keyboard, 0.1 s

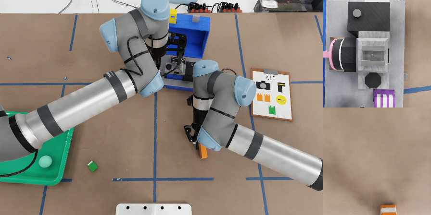R 157 795 142, 7 76 -64, 99 0 11, 45. L -17 720 439, 0 100 0, -15 0 -99, 58. Camera 821, 0 94 35, 100 0 0

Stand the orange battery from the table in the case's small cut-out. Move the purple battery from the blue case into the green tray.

R> x1 L> f6 x1
